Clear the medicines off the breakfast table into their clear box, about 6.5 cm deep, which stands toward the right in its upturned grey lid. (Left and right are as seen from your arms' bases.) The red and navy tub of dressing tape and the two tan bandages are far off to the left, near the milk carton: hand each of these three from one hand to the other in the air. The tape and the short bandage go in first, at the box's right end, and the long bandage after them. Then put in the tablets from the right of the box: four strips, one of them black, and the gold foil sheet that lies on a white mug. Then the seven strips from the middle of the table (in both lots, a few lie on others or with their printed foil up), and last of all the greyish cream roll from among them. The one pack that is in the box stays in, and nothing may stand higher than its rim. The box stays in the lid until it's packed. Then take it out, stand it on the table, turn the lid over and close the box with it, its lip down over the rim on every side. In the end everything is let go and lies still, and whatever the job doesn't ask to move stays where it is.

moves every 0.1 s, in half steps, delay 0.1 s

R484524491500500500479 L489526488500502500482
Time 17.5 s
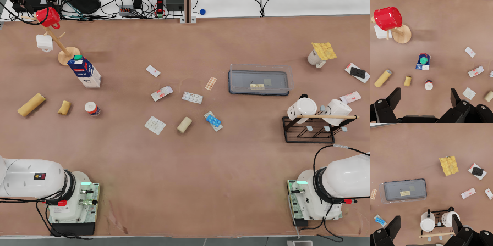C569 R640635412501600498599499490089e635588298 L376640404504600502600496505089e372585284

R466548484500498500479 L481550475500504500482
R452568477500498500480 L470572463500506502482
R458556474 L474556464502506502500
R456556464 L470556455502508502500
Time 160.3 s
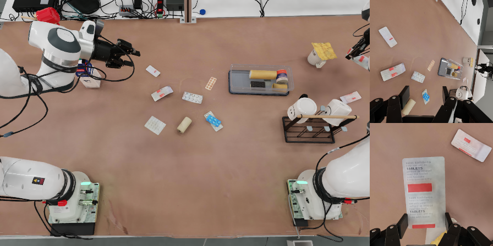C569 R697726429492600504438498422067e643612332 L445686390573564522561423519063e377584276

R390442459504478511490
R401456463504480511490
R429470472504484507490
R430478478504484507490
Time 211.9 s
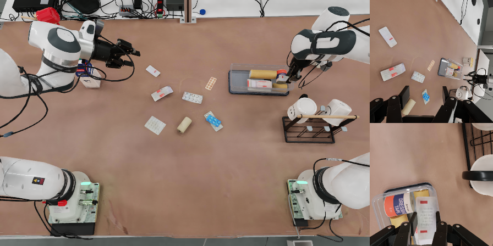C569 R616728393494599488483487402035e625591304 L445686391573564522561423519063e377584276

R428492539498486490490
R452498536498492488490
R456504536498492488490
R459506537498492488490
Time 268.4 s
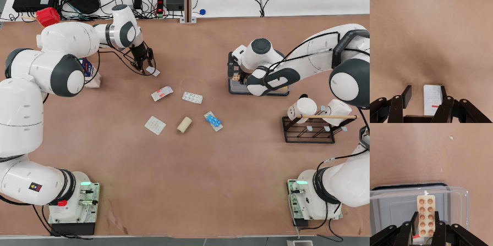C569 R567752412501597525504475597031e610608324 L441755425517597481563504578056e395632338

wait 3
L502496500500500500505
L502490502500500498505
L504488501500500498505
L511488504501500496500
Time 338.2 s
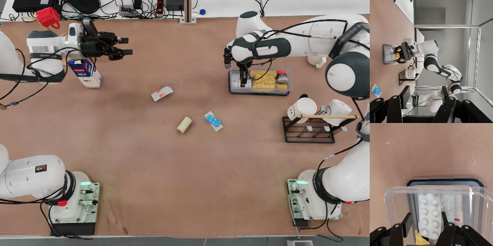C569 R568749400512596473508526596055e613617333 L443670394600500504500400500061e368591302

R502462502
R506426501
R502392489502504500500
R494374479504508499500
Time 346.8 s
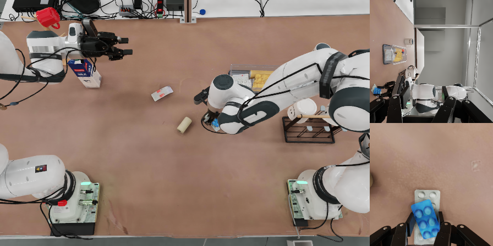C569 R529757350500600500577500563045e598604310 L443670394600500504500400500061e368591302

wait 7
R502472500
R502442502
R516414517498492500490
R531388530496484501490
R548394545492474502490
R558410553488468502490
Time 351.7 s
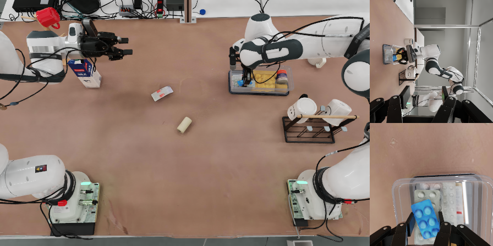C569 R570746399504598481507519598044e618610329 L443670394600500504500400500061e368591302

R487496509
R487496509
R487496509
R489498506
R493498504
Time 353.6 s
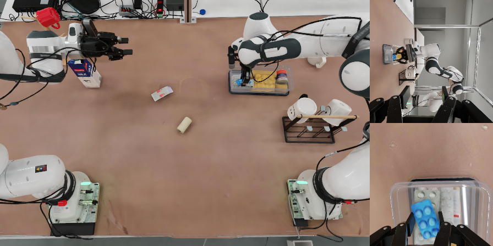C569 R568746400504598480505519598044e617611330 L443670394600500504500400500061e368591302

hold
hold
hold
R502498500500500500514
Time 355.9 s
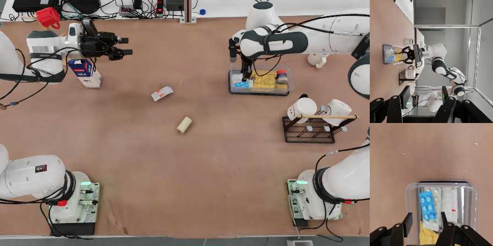C569 R564733400500598482501518598054e618606325 L443670394600500504500400500061e368591302

R397468495503484516500
R422488500502488512500
R420498506503488514500
R412506510505488513500
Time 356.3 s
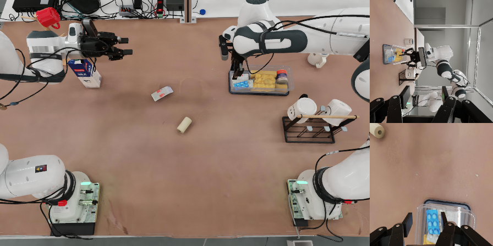C569 R551725398495598483492516598054e616604322 L443670394600500504500400500061e368591302

R396510511506486517500
R407514513505490515500
R403522514503490516500
R399528515503490516500
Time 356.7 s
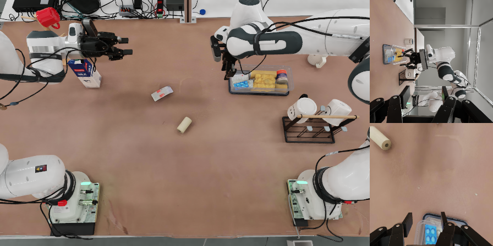C569 R540724397490598485484514598054e614605323 L443670394600500504500400500061e368591302

R389532517504488518500
R405530515503490516500
R401532514503490516500
R399532515504490518500
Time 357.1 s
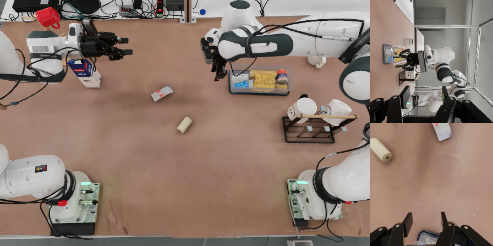C569 R530726396486598485478512597054e612608325 L443670394600500504500400500061e368591302

R389532515506488519500
R405528513503490516500
R400530512503490516500
R397530513503490516500
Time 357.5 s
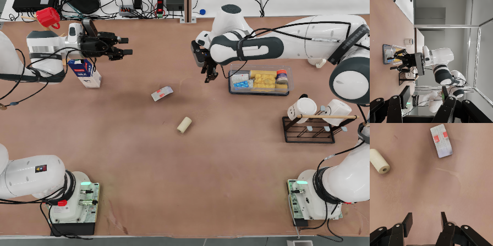C569 R517729395480597486471508595054e608614329 L443670394600500504500400500061e368591302

R389532515506488517500
R407530515505490515500
R405534513505490515500
R401534514505490515500
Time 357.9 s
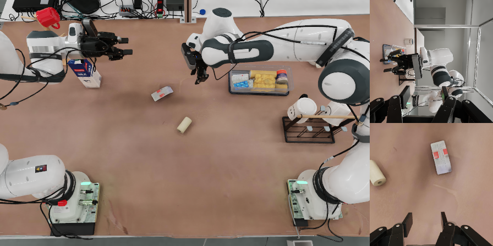C569 R504731395475596486464504593054e603619331 L443670394600500504500400500061e368591302

R403532516505490515500
R397534515505490515500
R401534516505490515500
R416534517505492513500
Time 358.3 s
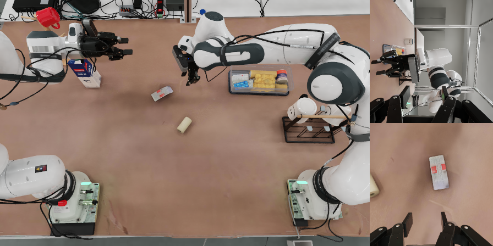C569 R493733394470594485458501591054e599625333 L443670394600500504500400500061e368591302

R424532518504492511500
R435530520506494511500
R442528518506496509500
R455524517506498507500
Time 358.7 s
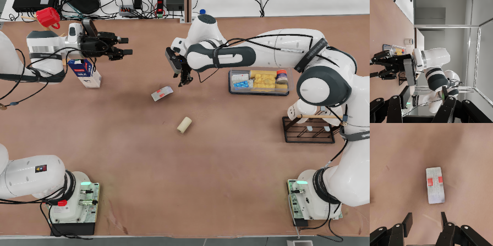C569 R484735394465593484454498589054e595631334 L443670394600500504500400500061e368591302

R460524516505498505500
R462522516505498505500
R464522515505498505500
R466524515505498505500
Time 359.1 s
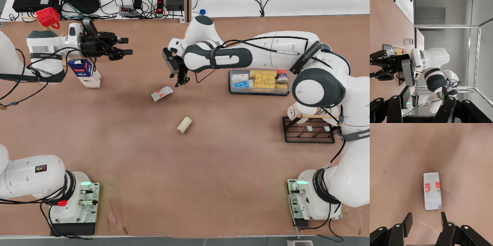C569 R480736394464592484453496588054e593634335 L443670394600500504500400500061e368591302

R466524513505498503500
R466526513505498503500
R472524514
R479524515
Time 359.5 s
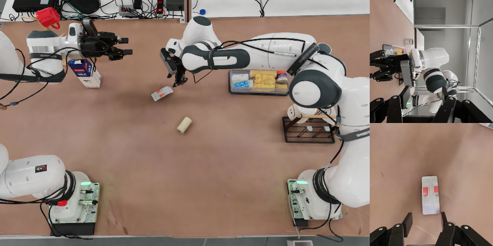C569 R477736394462591484452495587054e592636335 L443670394600500504500400500061e368591302

R485522515
R489522515
R490522512
R490522512
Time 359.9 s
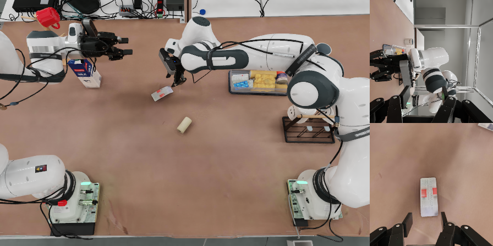C569 R476736394462591485451494587054e591638335 L443670394600500504500400500061e368591302

R489520508
R491514508
R493506506
R496500503
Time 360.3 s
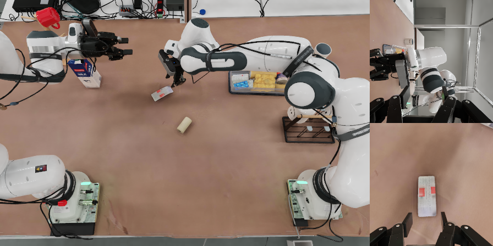C569 R475739395462591485450493587054e591641335 L443670394600500504500400500061e368591302

R498494500
R502494498
R503496495
R505498497
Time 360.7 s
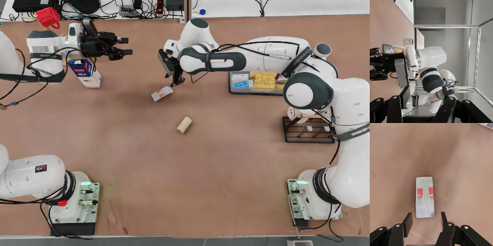C569 R474739396461591486452493587054e590642336 L443670394600500504500400500061e368591302

R505498497
R505498497
R505498497
R505498497
R505498497
R505498497
R505498497
R505500497
R506500499
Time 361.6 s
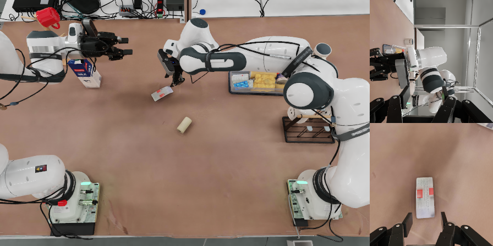C569 R474739396461591486452493587054e590641335 L443670394600500504500400500061e368591302

R506502499
R504502501
R505502503
R503502504
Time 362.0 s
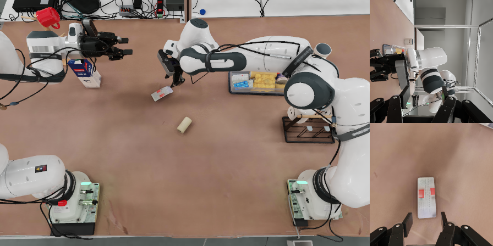C569 R474739395462591486451493587054e590641335 L443670394600500504500400500061e368591302

R501500504
hold
hold
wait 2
R486522491498498500515
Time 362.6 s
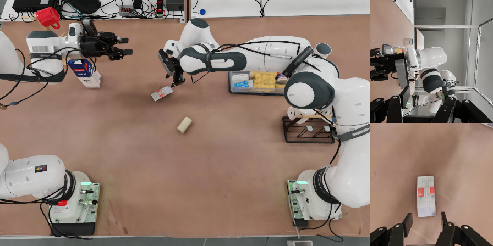C569 R475739395462591486452493587054e590641335 L443670394600500504500400500061e368591302

R474542483498496500515
R472542483498496500515
R466554483
R463554489498496502500
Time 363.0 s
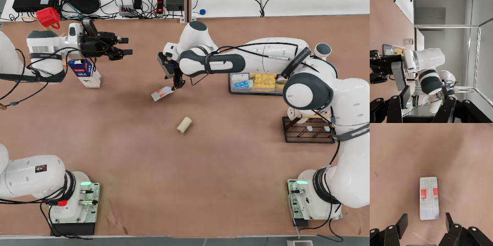C569 R474742393463592484451495587069e589642335 L443670394600500504500400500061e368591302

R463552497
R466550505500496502500
R469546510
R474540512
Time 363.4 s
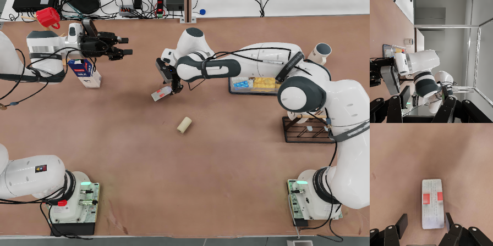C569 R471748390463591483450496586069e587646335 L443670394600500504500400500061e368591302

R478532513
R482528512
R484528511
R484530511
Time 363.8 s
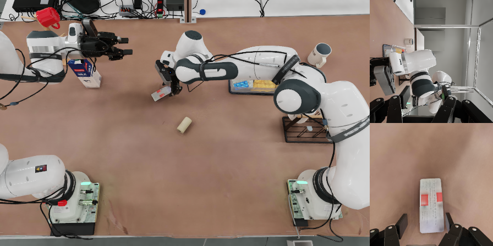C569 R470751390463591483450496587069e586650335 L443670394600500504500400500061e368591302

R484530509
R484526509
R484520509503496504500
R484516509503496504500
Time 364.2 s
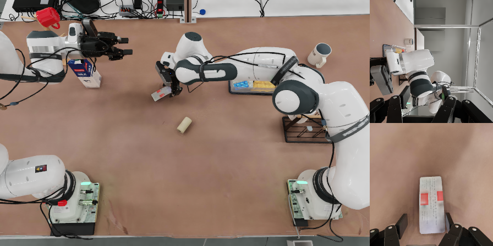C569 R470754390464591482450497587069e586651335 L443670394600500504500400500061e368591302

R484512511503496504500
R484512509503494504500
R484512509503494504500
R484512509
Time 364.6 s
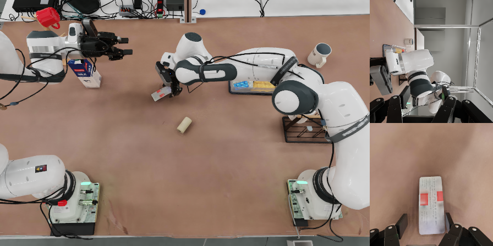C569 R470754390463591483450496586069e585651335 L443670394600500504500400500061e368591302

R488504513
R493496514
R497488513
R502490508
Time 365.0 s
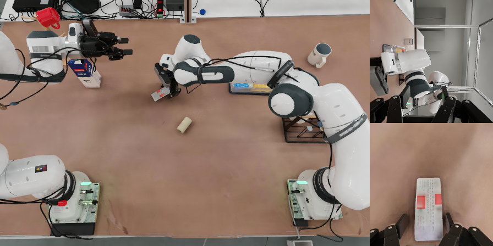C569 R468757391462591483448495585069e584655335 L443670394600500504500400500061e368591302

R502492502
R504496497
R503500495
R503500495
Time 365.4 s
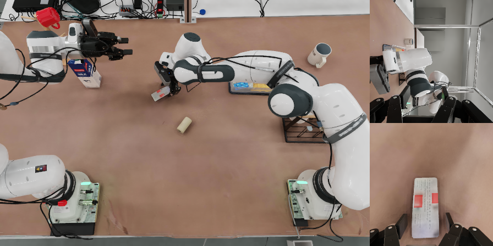C569 R468756392462591483448495585069e584656335 L443670394600500504500400500061e368591302

R503500495
R504500497
R504500497
R504500497
R504500497
R504500497
R504500497
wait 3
R502496502
R502496502
R502496502500502500460
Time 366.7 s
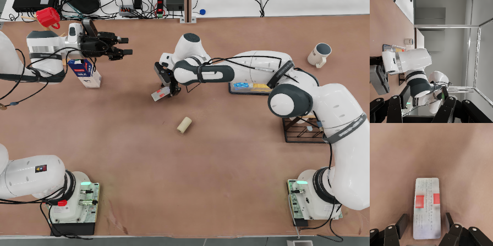C569 R468756391463591482448495585069e584656335 L443670394600500504500400500061e368591302

R502498502500502500460
R502498500500502500460
R500500500500502500460
R498500500500502500460
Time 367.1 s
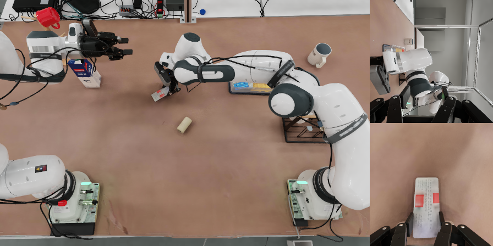C569 R468755391463591483448495585046e584655335 L443670394600500504500400500061e368591302

R498500500500502500460
R496500501500502500460
hold
hold
hold
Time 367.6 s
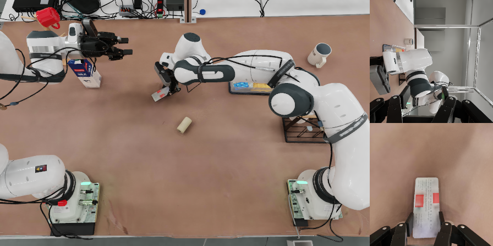C569 R469755391463591483448495585046e584655335 L443670394600500504500400500061e368591302

hold
hold
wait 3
R498470500
R500440502
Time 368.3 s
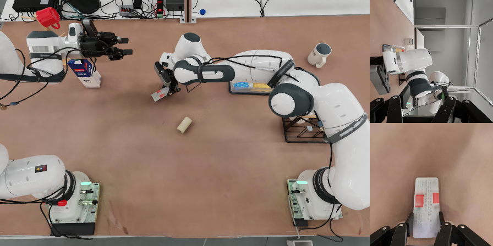C569 R468755391463591483449495586046e584654335 L443670394600500504500400500061e368591302

R521410502500502498490
R545390499497506496490
R589390494493510493490
R627396490488512492490
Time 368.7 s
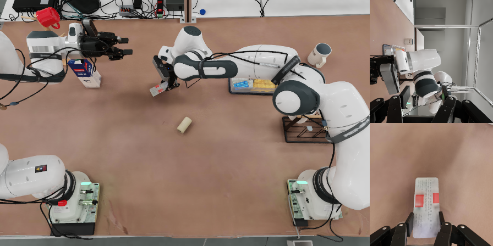C569 R469744394462591486451493587046e586647334 L443670394600500504500400500061e368591302

R650404484484516493490
R659408478482518493490
R643426473483516495490
R624440468485514495490
